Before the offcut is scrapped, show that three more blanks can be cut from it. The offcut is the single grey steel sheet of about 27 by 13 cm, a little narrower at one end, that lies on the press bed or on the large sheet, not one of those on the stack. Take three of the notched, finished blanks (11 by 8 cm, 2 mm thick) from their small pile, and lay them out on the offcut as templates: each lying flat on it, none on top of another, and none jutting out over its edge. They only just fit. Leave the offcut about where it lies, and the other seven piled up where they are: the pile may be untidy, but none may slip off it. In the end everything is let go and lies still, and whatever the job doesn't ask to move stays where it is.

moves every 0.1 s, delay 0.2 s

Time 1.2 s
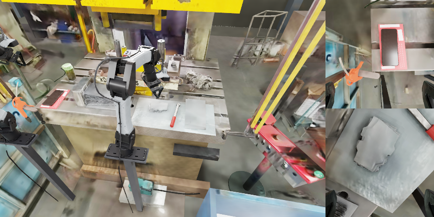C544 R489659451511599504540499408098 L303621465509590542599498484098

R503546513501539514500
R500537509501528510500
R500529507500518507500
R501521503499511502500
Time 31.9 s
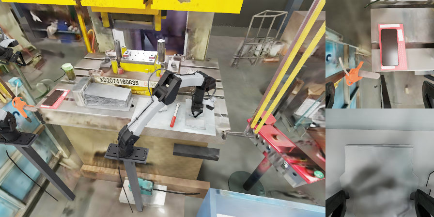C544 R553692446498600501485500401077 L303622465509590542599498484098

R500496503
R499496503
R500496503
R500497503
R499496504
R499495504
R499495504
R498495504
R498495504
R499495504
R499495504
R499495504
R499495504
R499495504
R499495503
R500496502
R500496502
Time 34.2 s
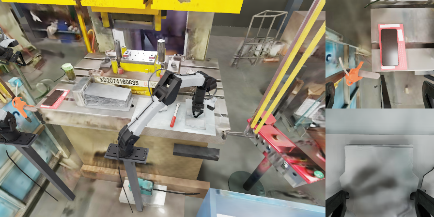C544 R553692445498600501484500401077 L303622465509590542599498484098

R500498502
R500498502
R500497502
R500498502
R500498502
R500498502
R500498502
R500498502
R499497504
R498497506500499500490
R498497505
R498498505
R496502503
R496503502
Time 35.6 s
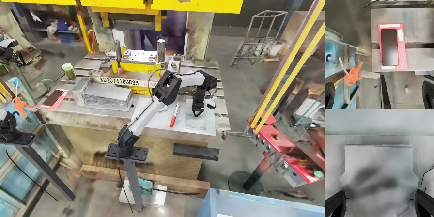C544 R554690446499600501485501401077 L303622465509590542599498484098

R497503502
R497503502
R497503502
R497503502
R498503502
R498503502
R498503502
R498503502
R498503502
R499503502
R499504501
R499504501
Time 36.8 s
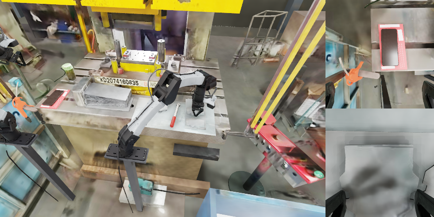C544 R553690447498600501485501401077 L303622465509590542599498484098

R499505500
R499505500
R498507500
R498508499
R498508499
R498508499
R498508499
R498508499
R498508499
R498508499
R498508499
R498507499
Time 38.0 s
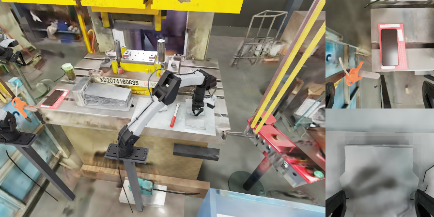C544 R553690447499600501485501401077 L303622465509590542599498484098

R499505500
R500503501
R500502500
R500502500
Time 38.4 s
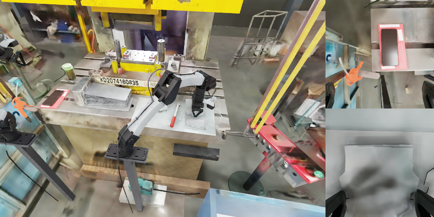C544 R553691446498600501485501401077 L303622465509590542599498484098

R500502500
R500502500
R500502500
R500502500
R500502500
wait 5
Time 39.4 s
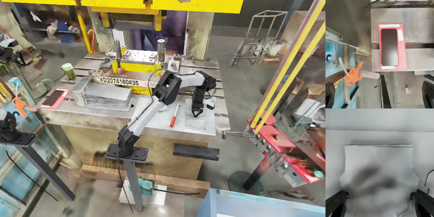C544 R553692446498600501485500401077 L303622465509590542599498484098

hold
R500499501501500500514
R500499501501500500506
hold
hold
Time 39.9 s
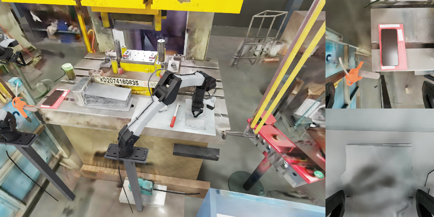C544 R553692446498600501485500401083 L303622465509590542599498484098

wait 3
R500489500501500499500
R500479501502500497500
R493470501501499497500
R485460501500498497500
R470448504501497493516
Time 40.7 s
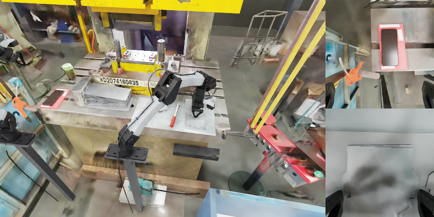C544 R553692447498600501485501401083 L303622465509590542599498484098

R459442505501496489516
R444447508500496485509
R440455512501496481500
R436470514501497479500
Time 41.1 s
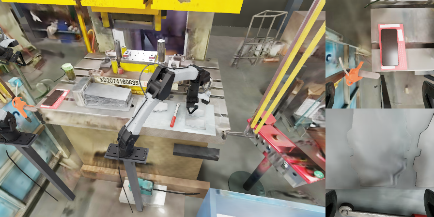C544 R541681447500600500490500400098 L303622465509590542599498484098

R436481515501498479500
R440490517502500478500
R442494519503501478500
R452505518503502481500
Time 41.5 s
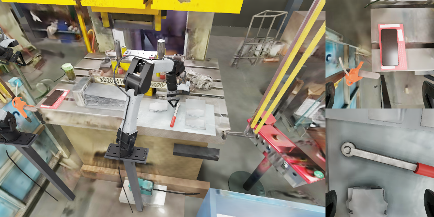C544 R515674451515599499501499400098 L303622465509590542599498484098

R462513517502503484500
R486516510502505488500
R503515505502507490500
R515514500501507493500
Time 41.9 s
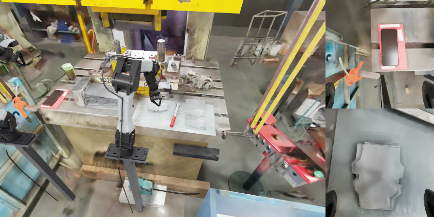C544 R494678457528596500508498400098 L303622465509590542599498484098

R518511497501507494500
R516507496501506495500
R514504496500505495500
R511502497500503496500
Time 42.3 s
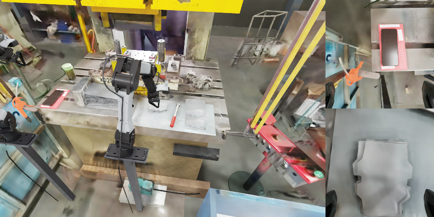C544 R494682458531595501504499400098 L303622465509590542599498484098

R510501497499503496500
R509500496499502496500
R509500495498502496500
R509500495498502496500
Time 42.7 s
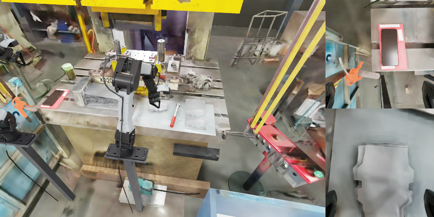C544 R495683458532595501502501400098 L303622465509590542599498484098

R509500495498502496500
R509500495498502497500
R508500495498502497500
R507500496499502497500
R506500497499502497500
R505500497499502498500
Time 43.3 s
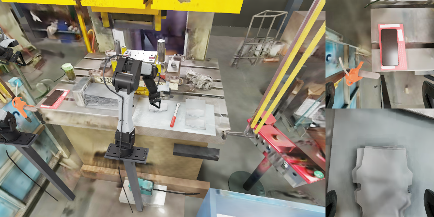C544 R496683458533595501501500400098 L303622465509590542599498484098

R505500497
R505500497
R505500497
R505500497
R504500497
R503500498
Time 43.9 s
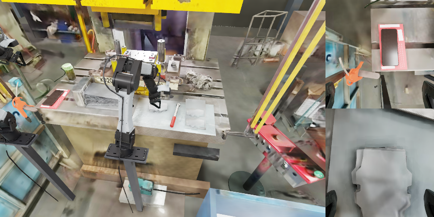C544 R496683458533594500501500400098 L303622465509590542599498484098

R503500498
R503500498
R503500498
R503500498
R503500498
R503500498
R502500498
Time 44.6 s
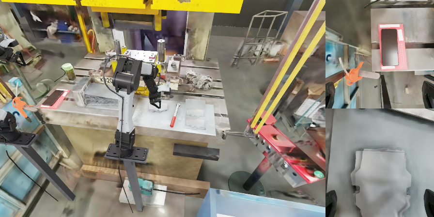C544 R496683458534594500500500400098 L303622465509590542599498484098

R502500498
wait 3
R496504500500499499500
R492507500
R492510500
R493510501
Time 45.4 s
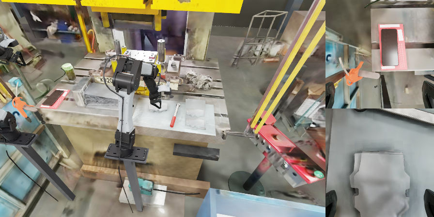C544 R497683457534594499500499400098 L303622465509590542599498484098

R497509503501500499500
R500508502501501499500
R497507504
R493506505501498499500
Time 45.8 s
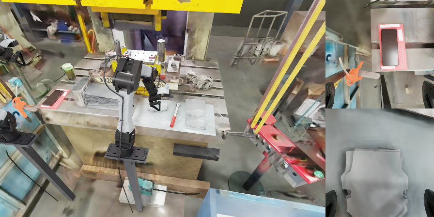C544 R496686456535594498499499400098 L303622465509590542599498484098

R493505505
R494505505
R498504503501499500500
R501504501501500500500
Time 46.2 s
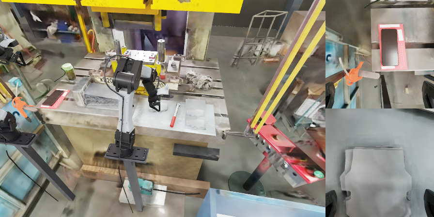C544 R496688456535594499499499400098 L303622465509590542599498484098

R501504500
R501503500
R500503501
R501503501
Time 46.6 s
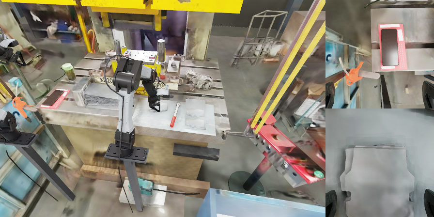C544 R496689457535593499499499400098 L303622465509590542599498484098

R500503500
R500502500
hold
hold
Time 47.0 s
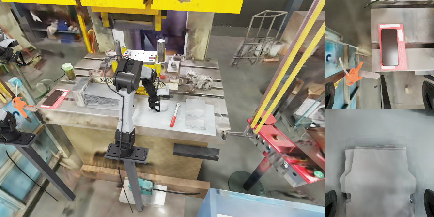C544 R496689457536593499499500400098 L303622465509590542599498484098

hold
hold
hold
hold
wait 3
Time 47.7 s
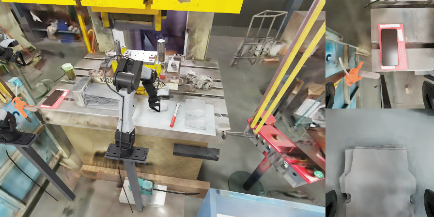C544 R496689457536593500499500400098 L303622465509590542599498484098

hold
R500500500500501500476
R499500500500501500476
R499500500500501500487
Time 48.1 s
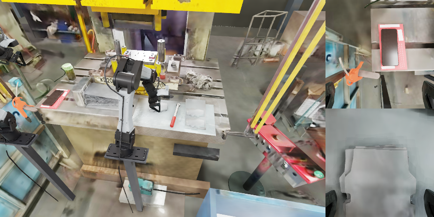C544 R496689457536593500499500400092 L303622465509590542599498484098

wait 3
R500500500500501500506
hold
R500500500500501500490
hold
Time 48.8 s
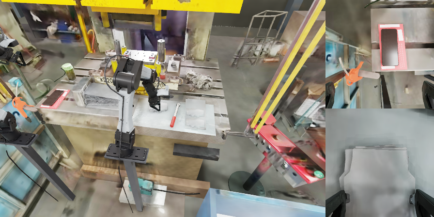C544 R496689457536593500499500400077 L303622465509590542599498484098

hold
hold
hold
hold
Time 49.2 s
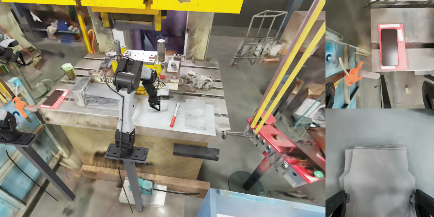C544 R496689457536593500499500400077 L303622465509590542599498484098

R501490503501500500490
R502481504503500499490
R505471503502499499490
R507463502502498499490
